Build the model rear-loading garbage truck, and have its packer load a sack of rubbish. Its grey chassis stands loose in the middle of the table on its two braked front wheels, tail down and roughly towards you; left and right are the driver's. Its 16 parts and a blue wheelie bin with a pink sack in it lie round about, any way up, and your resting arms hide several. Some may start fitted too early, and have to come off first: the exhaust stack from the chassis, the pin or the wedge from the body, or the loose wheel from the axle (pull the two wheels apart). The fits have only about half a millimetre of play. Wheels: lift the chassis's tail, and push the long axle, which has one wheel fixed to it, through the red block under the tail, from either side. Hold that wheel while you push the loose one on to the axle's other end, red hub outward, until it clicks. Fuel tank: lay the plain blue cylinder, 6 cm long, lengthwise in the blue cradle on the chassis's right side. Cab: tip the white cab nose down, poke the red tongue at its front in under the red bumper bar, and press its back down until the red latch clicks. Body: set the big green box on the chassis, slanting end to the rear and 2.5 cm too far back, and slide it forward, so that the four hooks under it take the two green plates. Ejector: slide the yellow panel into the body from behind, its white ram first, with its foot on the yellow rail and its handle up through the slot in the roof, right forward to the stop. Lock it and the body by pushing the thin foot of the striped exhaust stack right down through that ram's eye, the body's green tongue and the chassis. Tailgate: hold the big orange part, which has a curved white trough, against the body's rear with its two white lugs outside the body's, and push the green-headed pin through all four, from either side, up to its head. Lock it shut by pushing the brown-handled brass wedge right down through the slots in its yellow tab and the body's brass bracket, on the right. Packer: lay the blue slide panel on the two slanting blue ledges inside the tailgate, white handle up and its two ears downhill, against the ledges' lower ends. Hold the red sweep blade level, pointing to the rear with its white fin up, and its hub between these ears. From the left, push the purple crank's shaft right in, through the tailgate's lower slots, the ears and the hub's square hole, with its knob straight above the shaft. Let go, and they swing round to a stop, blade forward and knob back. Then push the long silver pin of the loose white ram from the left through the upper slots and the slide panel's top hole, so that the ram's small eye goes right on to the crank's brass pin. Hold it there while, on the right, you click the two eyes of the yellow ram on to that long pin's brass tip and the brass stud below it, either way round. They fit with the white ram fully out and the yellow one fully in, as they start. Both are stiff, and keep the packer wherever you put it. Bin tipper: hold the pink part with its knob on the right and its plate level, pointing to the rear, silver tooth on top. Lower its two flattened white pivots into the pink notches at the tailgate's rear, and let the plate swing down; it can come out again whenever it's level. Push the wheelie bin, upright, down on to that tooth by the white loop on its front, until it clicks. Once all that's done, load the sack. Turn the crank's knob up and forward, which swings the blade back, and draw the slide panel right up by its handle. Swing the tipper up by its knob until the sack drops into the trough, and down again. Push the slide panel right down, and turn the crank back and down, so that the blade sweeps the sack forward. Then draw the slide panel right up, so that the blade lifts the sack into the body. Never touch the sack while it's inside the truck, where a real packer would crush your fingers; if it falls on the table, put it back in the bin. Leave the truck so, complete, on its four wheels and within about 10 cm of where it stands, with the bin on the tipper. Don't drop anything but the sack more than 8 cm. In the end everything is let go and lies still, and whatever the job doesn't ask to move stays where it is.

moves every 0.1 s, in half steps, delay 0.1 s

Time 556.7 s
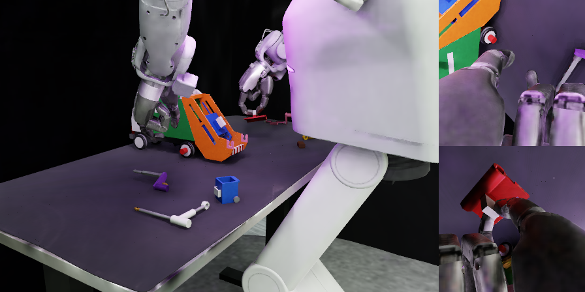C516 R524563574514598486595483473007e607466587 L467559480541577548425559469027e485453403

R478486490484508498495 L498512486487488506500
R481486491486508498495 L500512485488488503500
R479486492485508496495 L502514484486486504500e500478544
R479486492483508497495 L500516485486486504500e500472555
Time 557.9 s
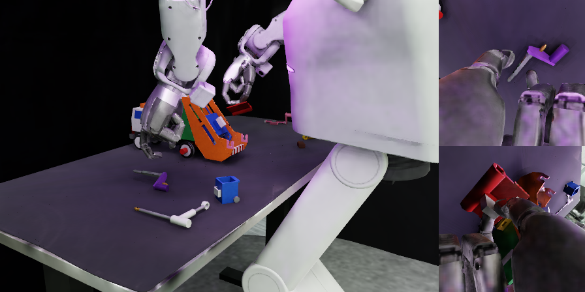C516 R511554569514586450587466465007e598468587 L467568470521592534436539434027e484445427

R478486490483508497495 L497514484487486506500
R481488491485508496495 L500514485489488505500
R479488492484508498495 L500514485488488503500e507502550
R478486490484508498495 L500514485486486504500e511500561
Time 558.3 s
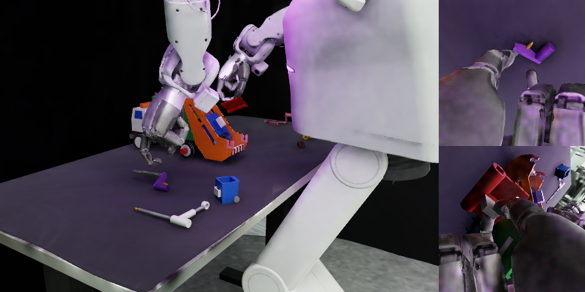C516 R506551567511579439584460464007e595469586 L467571467515595527442530424027e485445436

R480486489483508497495 L500514485486488504500
R481486491485506496495 L500514485486488504500
R489494494493502499495 L499508492493492503500e511502539
R489494494493504499495 L501508493495494502500e515498544
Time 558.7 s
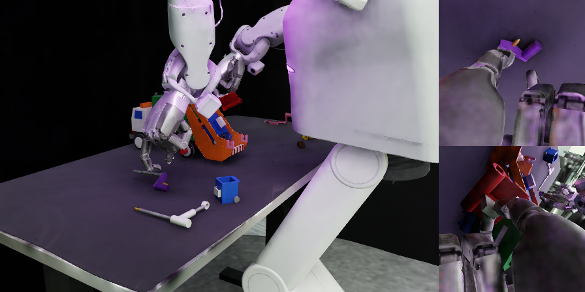C516 R503549565510572432582455465007e592470585 L467573464510598520448522417027e486446444

R485490496488506499495 L499508492493492503500
R486490493488506499495 L500510489491492504500
R488492492490504498495 L500508491492492501500e515506539
R489494494493504499495 L500508491494492501500e518504545
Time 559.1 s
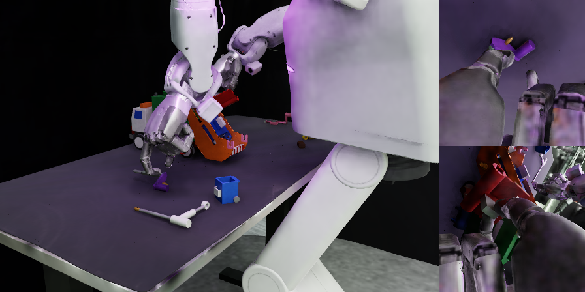C516 R500547564508567426580451465007e590471585 L467575462507599515454516413027e488447451

R489492494491504500495 L499506494493494503500
R490494498493504499495 L499506494495496502500
R492496497495502498495
R492496497495502498495 Le510498517
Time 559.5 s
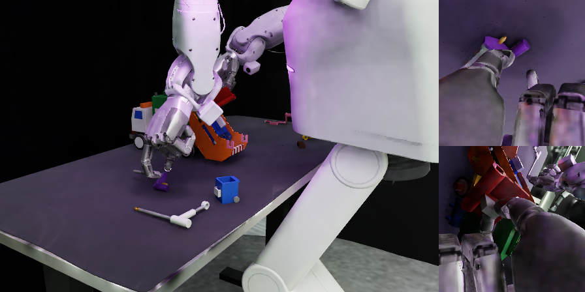C516 R498546563507563422579449466007e589472585 L467576461506599511456513411027e490448456

R494494496496502500495 Le513498519
R494494496496502500495
R494496496495504498495
R494498496495502498495
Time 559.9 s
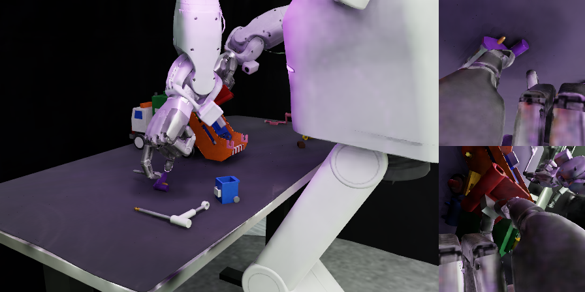C516 R497545563506560420577447466007e588473584 L467576461506599511456513411027e491448458

R495496498496502500495
R494496496496502500495
R494496496496502500495
R494496496496502500495
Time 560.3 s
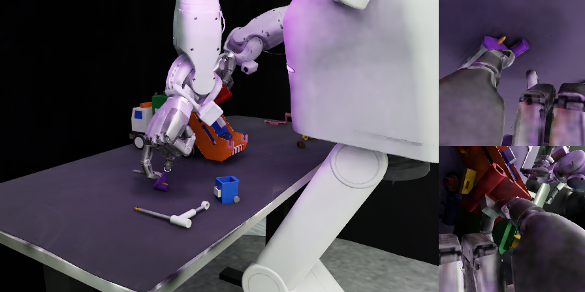C516 R495544562505557418577445466007e587473584 L467576461505599511456512411027e491448458

R495496498496502500495
R495496498496502500495
R494496496495502498495
R494496496
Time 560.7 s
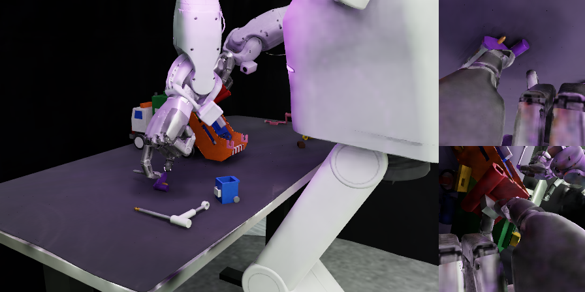C516 R494543562504554416576444467007e587474584 L467576461505599511456513411027e492448458

hold
Le506498508
Le506498508
hold
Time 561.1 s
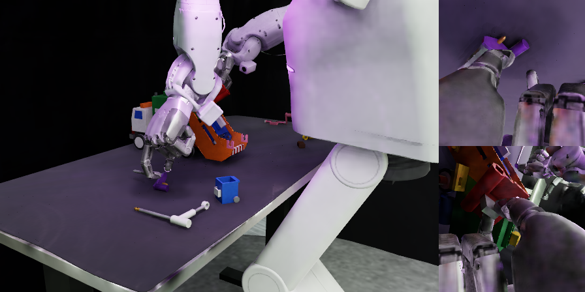C516 R494543561504554416576444467007e586474584 L467576461506599511456513411027e492448459

hold
hold
hold
L501502502
L501506502
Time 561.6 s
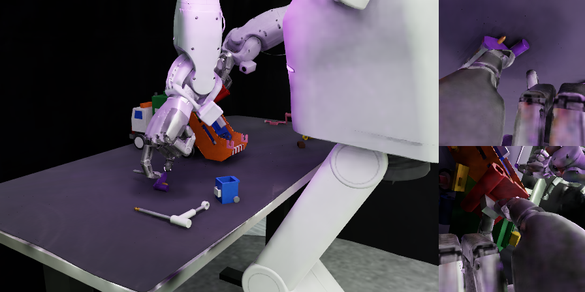C516 R494543561504554416576443467007e586474584 L466576461505599511456512411027e492448459

L503508501
L503508501
L501508502
L501506502
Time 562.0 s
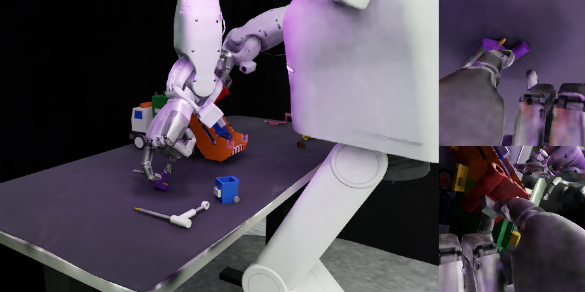C516 R494543561504554416576443467007e586474584 L467578461505599511456513411027e492449460

L501504502
L501506502
L501508502
L503508501
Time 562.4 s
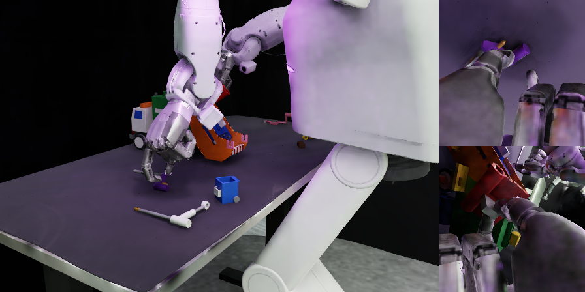C516 R494543561504554416576443467007e586474584 L467579461505599511456513411027e491450460

L503508501
L500506500
L500504500
L501506502
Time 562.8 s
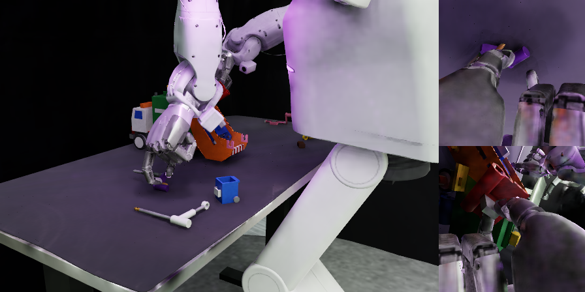C516 R494543561504554416576443467007e586474584 L467580462505599511456513411027e491452460

L501508502
L501508502
L500508500
L500506500
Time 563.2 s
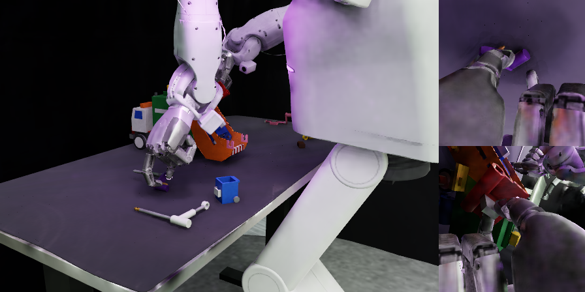C516 R494543561504554416576443467007e586474584 L467582462505599511456513411027e491453461

L502506499
L503506501
L501508502
L501508502
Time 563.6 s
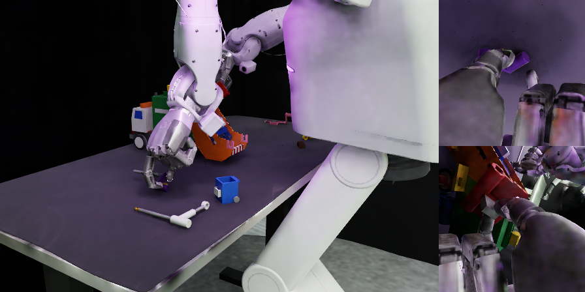C516 R494543561504554416576443467007e586474584 L467583462505599511456513411027e490454461

L500506500
L500504500
L501504502
L501504502
